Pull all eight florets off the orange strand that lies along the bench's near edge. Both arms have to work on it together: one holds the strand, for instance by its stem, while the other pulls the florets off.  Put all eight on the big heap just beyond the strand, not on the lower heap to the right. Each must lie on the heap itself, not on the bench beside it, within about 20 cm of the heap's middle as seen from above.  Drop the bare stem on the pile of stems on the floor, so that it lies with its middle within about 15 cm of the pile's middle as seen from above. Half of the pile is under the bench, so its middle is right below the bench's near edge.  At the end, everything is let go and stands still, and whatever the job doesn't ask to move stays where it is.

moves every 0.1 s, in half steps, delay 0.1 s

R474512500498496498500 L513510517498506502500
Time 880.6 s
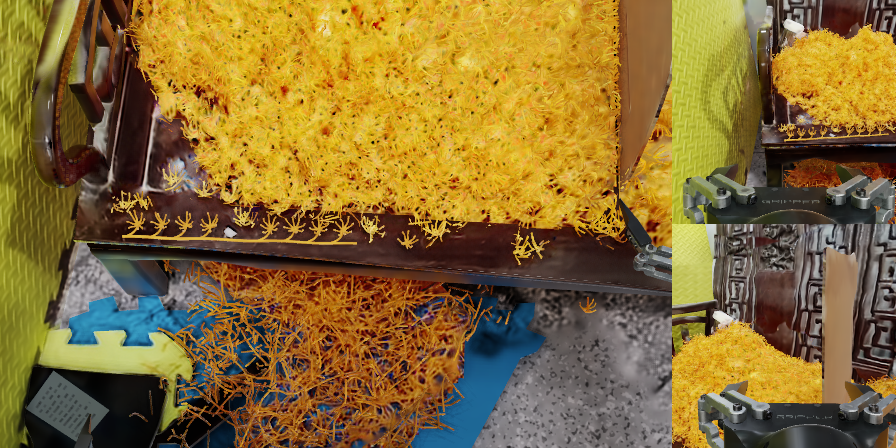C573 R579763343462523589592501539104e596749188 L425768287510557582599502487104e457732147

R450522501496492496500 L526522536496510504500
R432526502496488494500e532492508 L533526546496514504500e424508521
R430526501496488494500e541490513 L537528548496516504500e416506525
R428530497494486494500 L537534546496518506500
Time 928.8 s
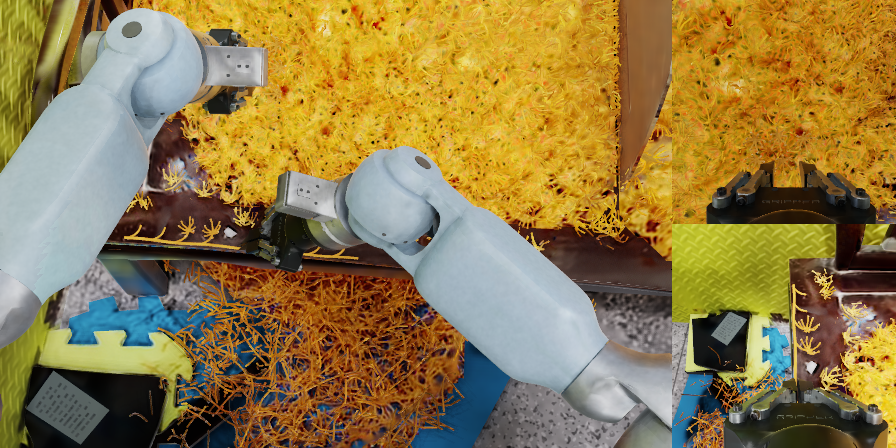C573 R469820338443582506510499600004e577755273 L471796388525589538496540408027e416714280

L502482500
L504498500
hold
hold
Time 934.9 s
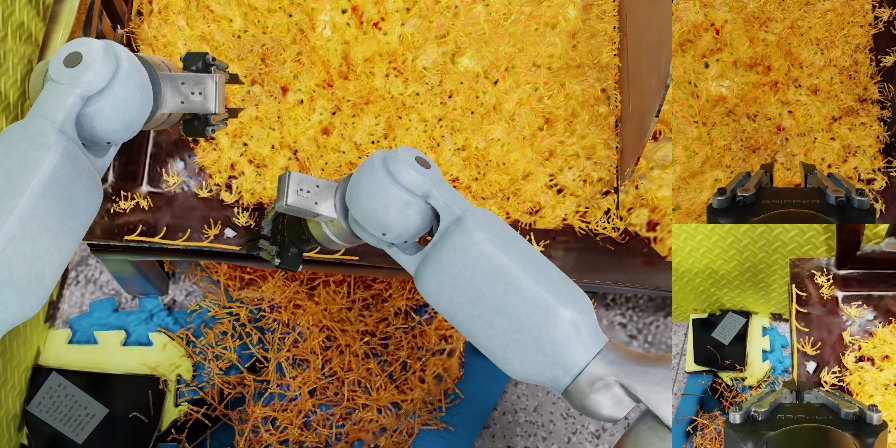C573 R469820338443582506510500600004e577755273 L469795380537586536496541409027e408716271

L504498500
L504500500
L504500500
hold
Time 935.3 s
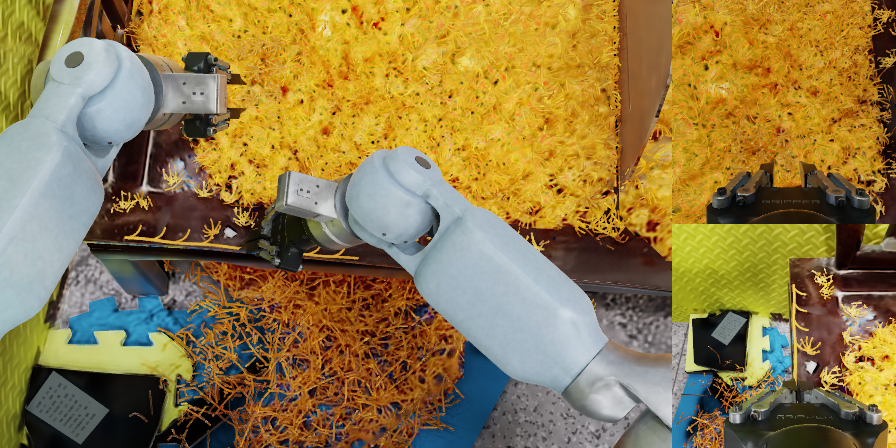C573 R469820338443582506510500600004e577755273 L470795380537585536496541409027e408716271

hold
hold
L492512473492502503505
L483524447482502507505
L481522451484500507500
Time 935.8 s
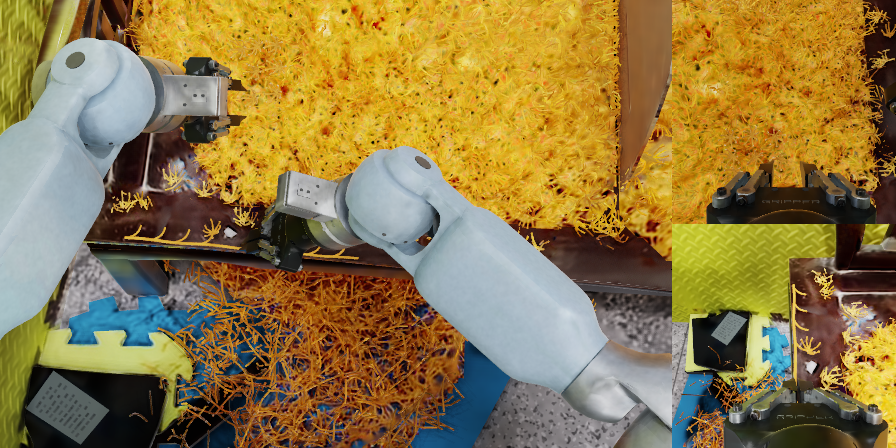C573 R469820338443582506510500600004e577755273 L469797377536588532494536407030e408716271

L483522453488500507500
L482526443486502507500
L478532434484502507500
L485522457490500505500
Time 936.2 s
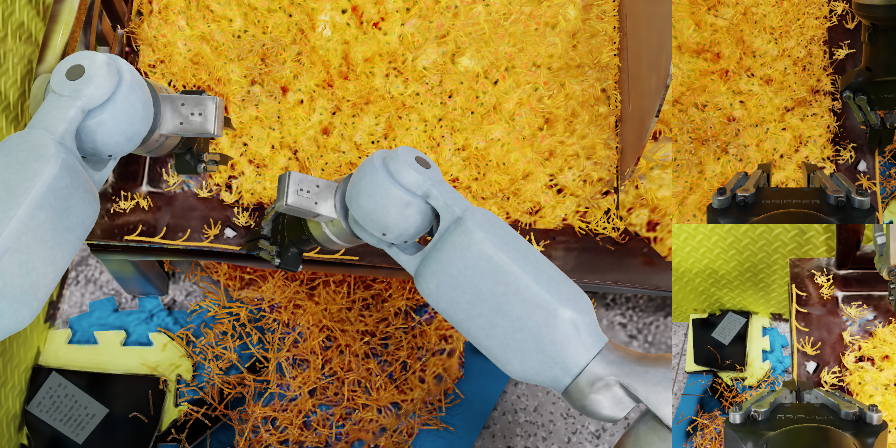C573 R469820338443582506510500600004e577755273 L465802366532592522492525404032e406715269

L487522455488500505500
L484526441482502507500
L481524449484502507500
L483524453481502509500e506506502
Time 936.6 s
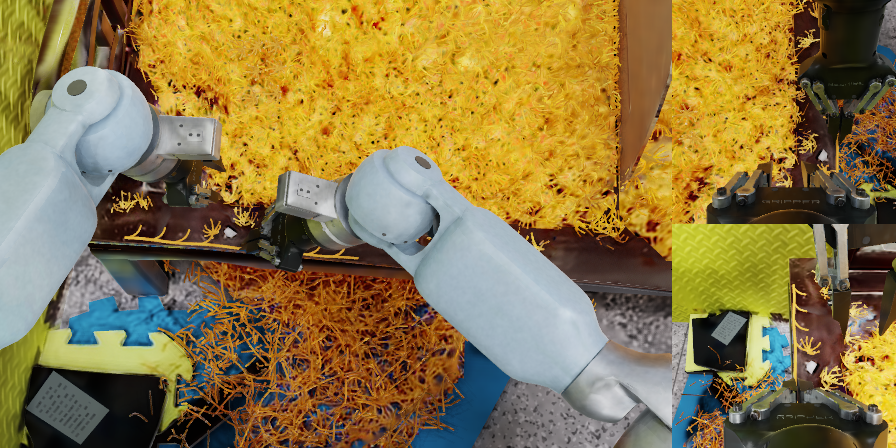C573 R469820338443582506510500600004e577755273 L462807355528595511491514401032e404715268

L481526447477500511500e511506509
L488538461484500507500
L489546477492500503500
L493546488
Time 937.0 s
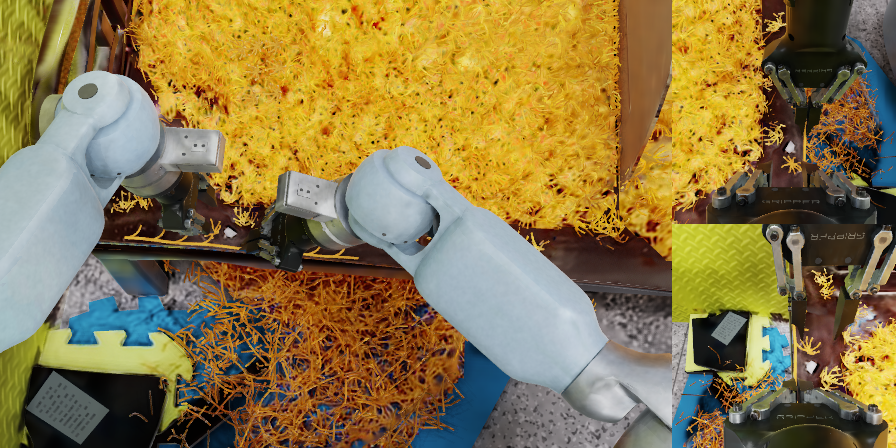C573 R469820338443582506510500600004e577755273 L460813347523597499489502401032e406716269

L494542494
L498528498
L498516498
L498502500500500502468
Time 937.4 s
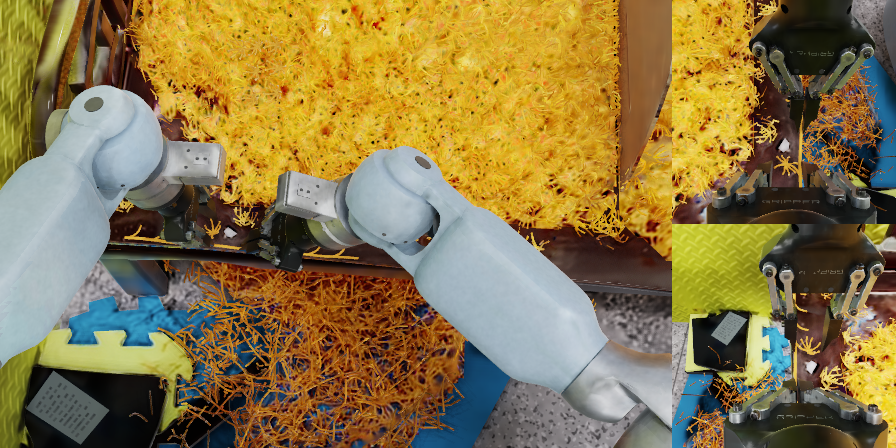C573 R469820338443582506510499600004e577755273 L459819345523597498490500401032e408719269

L498496500500500502467
L498470502500500500478
L500444500500500500481
L500456504502500500481
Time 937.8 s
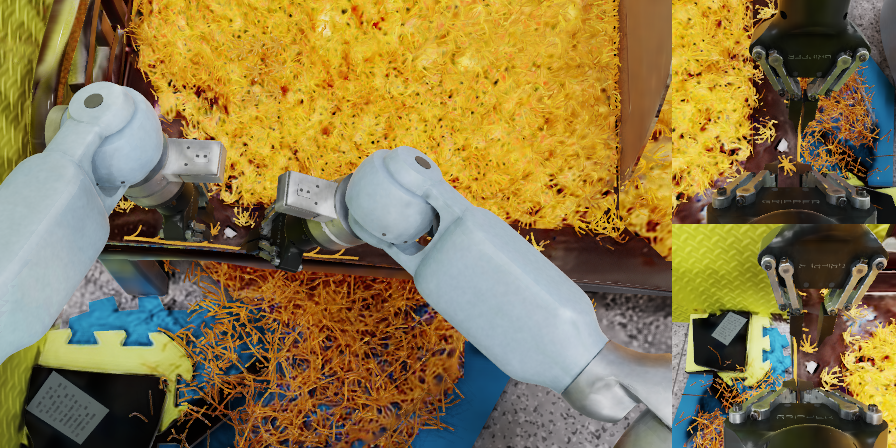C573 R469820338443582506510500600004e577755273 L459816345522597497490499401019e407718269

L502484502502500500481e492484501
Le496490502
L496500500
hold
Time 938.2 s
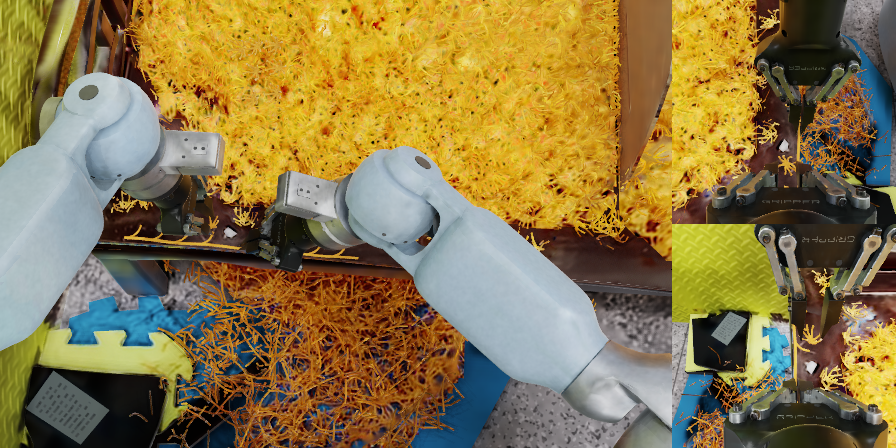C573 R469820338443582506510499600004e577756273 L459812345522597498490500401019e405715269

hold
R503482482504500498497 L512480525510500493490
R504464464506500498497 L527460548519500485490
R514474445512498499497 L533456552519500485490
R526490438516498499497 L533462548515502489490
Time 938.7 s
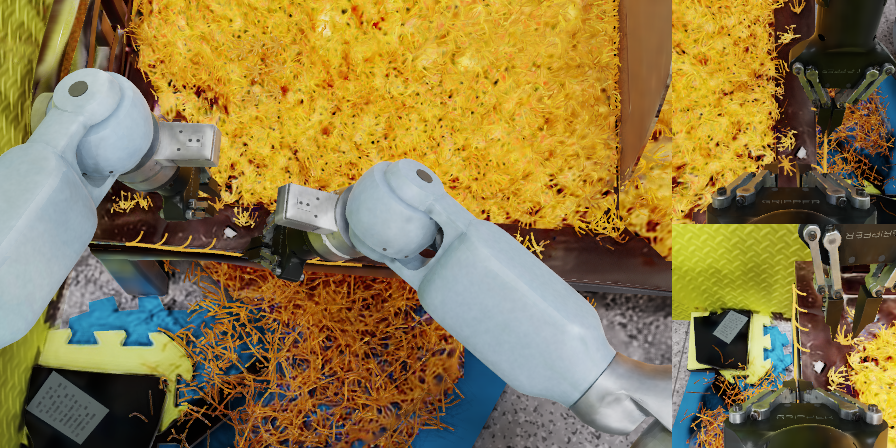C573 R470816334445583510510495599004e580757269 L462807352528596506490509401019e404714269

R533500428514500499497 L533464546515502489490
R521496457508500499497e516516437 L524476534510500493490
R522514467508500501497 L518482529510500493490
R538534476516500499497 L528480538513500489490
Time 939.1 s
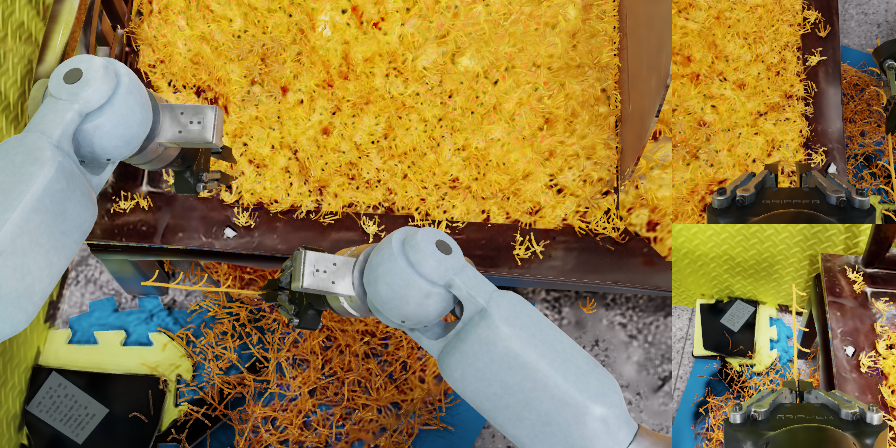C573 R476817323446582517509486599004e585762253 L467801360534593515491519402019e405715269

R542550463514498495497 L529480540513500489490
R535552478518498495497 L527486540515500487490
R531558492520498497497e512504441 L527488542519500485490
R527550492512500497497e503504454 L518494529513500489490
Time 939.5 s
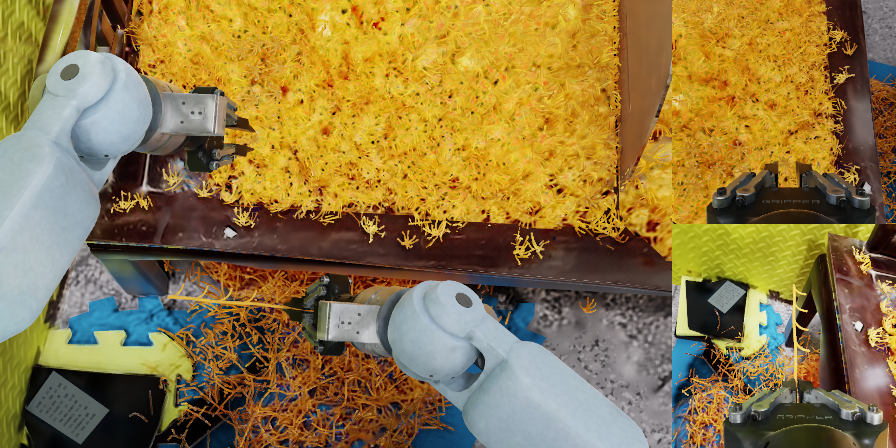C573 R483826320447580528508472596004e591762243 L473798368542587525492531405019e406716269

R524550498514502495497 L517508523511500491490
R524552508522500495497 L520518531515498487490
R526562496514498495497 L515532519508500493490e518532495
R528560496506498496497 L507536510
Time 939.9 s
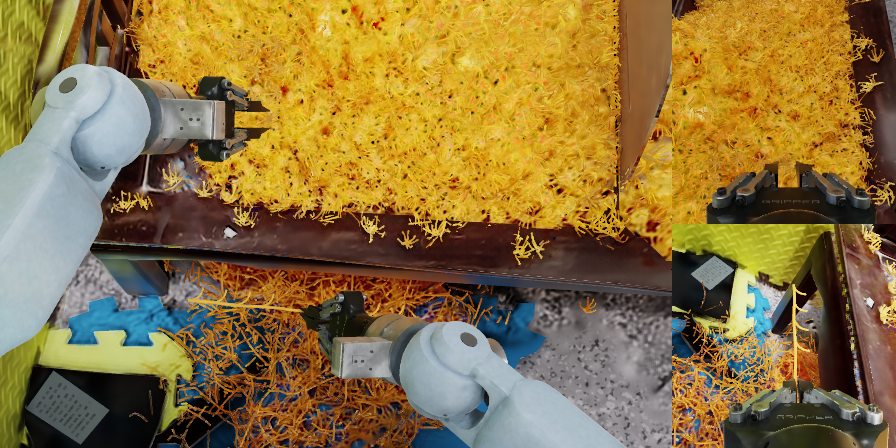C573 R488836321449577539507459591004e592763235 L477799374548581533495541409019e407720268

R524548502 L507522508
R524546500 L504512506
R516526501498502498540 L498502502500498500514
R508510501498502498540 L500498498500500498509
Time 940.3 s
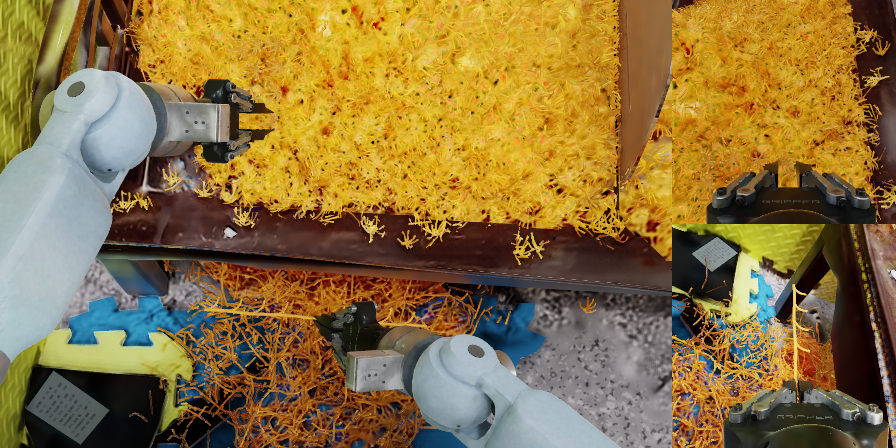C573 R492845321450577540506457590008e593763234 L477803376549581533495541409020e410722268

R502494498500500500533 L495478490500500498507
R500488494500500500514e514496503 L489464485
R501486492e516496503 L489460485
R498490496 L499474492
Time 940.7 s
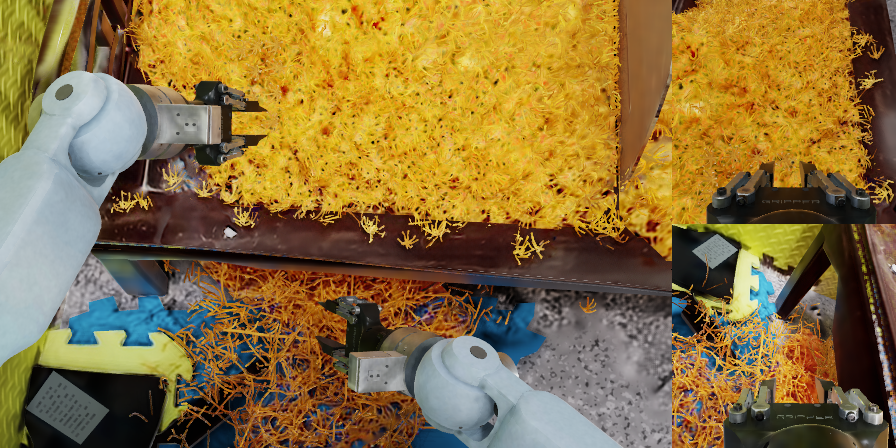C573 R493844321451577540507457590044e594762234 L476799373549580534496540409027e407721266

R498484494 L502490498
R501482490
R499482488
R499484490
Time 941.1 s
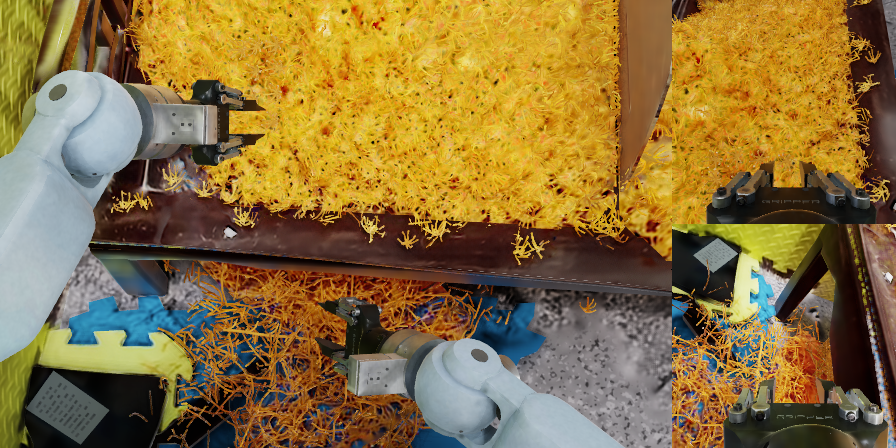C573 R493841319451577540507457590045e595762233 L475797373549580534496541409027e406721265

R499488492
R499490492
R501490492
R501490492
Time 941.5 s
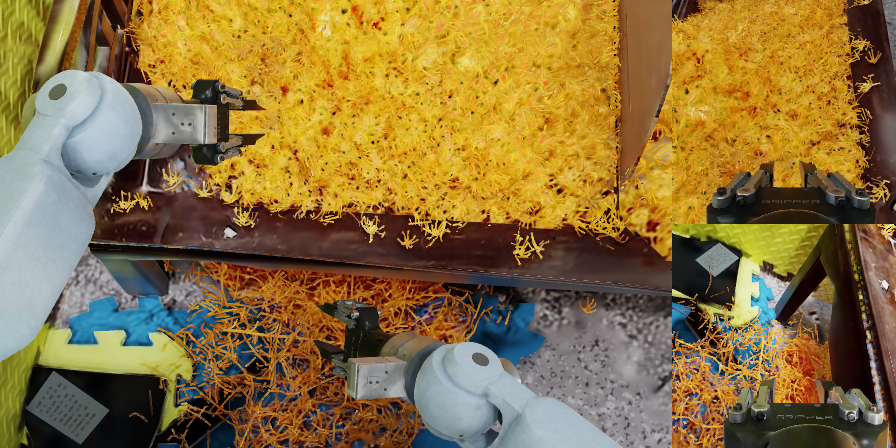C573 R492839318450577540507457590045e596761232 L475797373549580534496541409027e406721265

R501490492
R500496494
Re497502492
Re495502492
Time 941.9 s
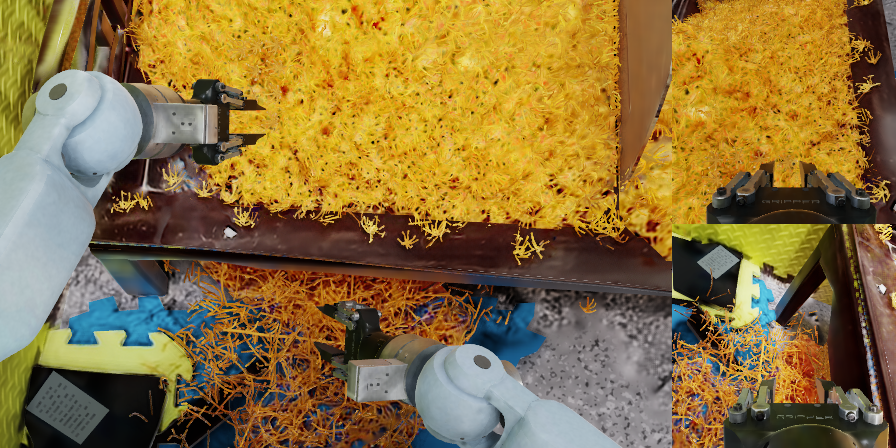C573 R492837317451577540507457590045e597761232 L476797373549580534496541409027e406721265

hold
hold
hold
R497468484 L479470489500500500512
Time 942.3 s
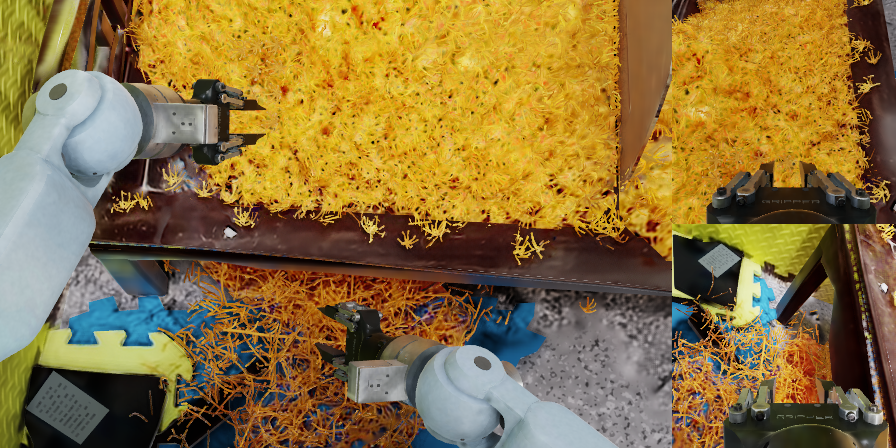C573 R493837317451577540507457590045e597761231 L476797373549580534496541409027e405720265

R496436470 L457438479500500500512
R494426468 L445426482502500502513
R492432469e504496466 L455432483502500500507
R495462482e496500472 L481462491
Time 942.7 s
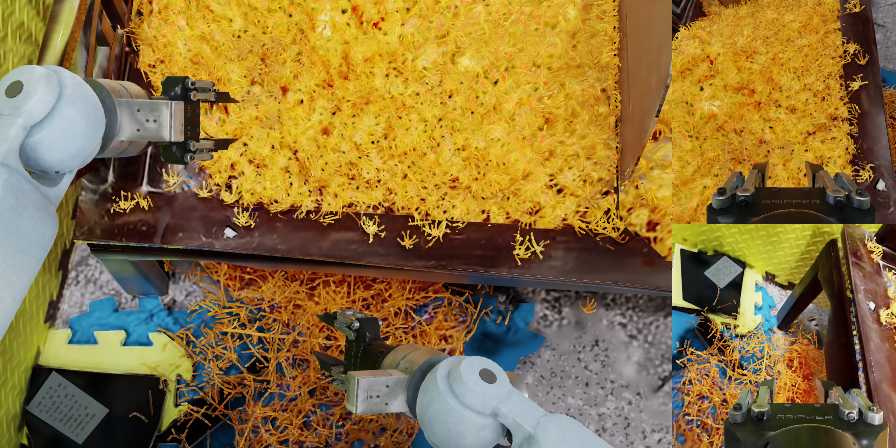C573 R492827312451577540506457590045e599760228 L468786369549581533496540409041e400716261

R496486494 L490488499
hold
hold
hold
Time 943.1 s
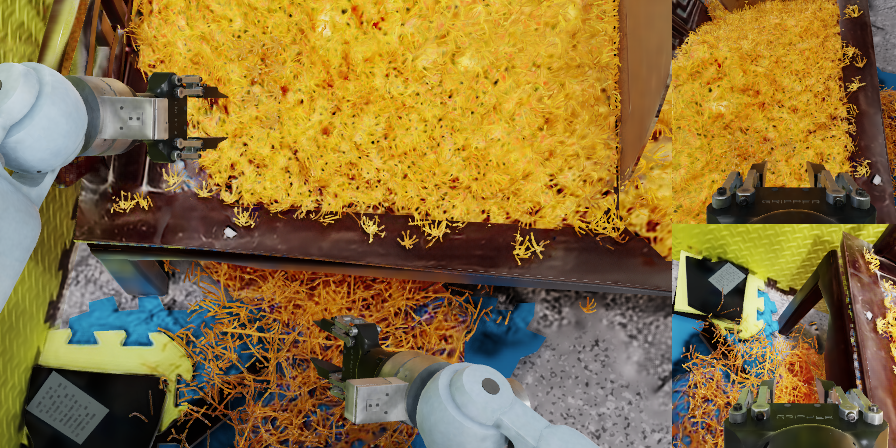C573 R491824310450577540506457590045e599760225 L466783368549580534496541409043e397714259

hold
hold
hold
hold
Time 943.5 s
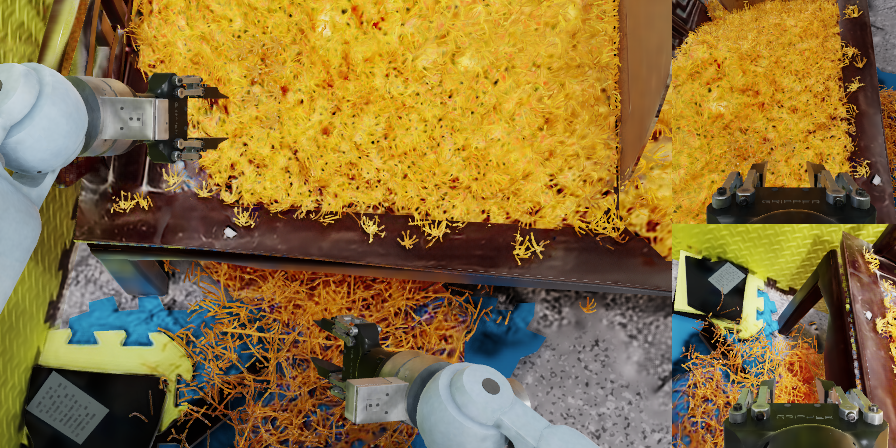C573 R492824310450577540506457590045e599760225 L466783368549580534496541409043e397714259

hold
hold
hold
hold
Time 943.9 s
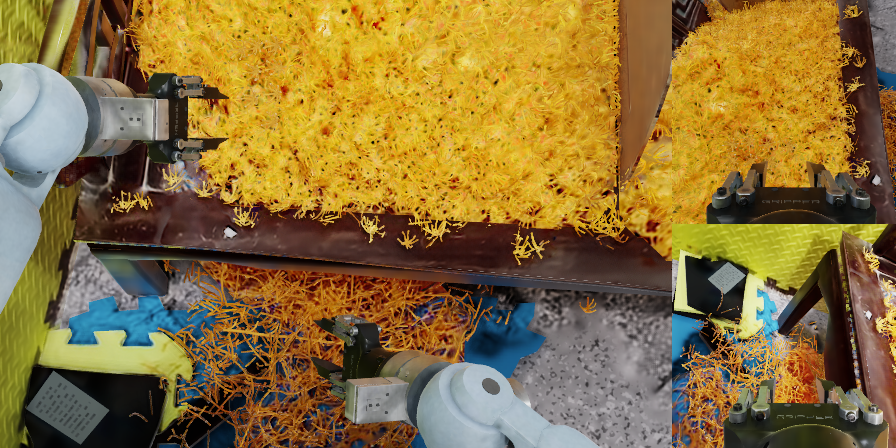C573 R492824310450577540506457590045e599760225 L466783368549580534496541409043e397714259

hold
hold
hold
hold
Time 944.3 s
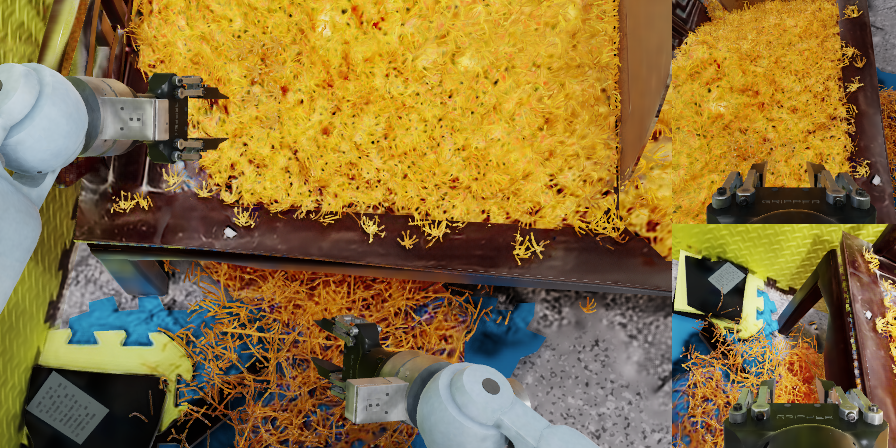C573 R492824310451577540506457590045e599760225 L466783368549580534496541409043e397714259

done
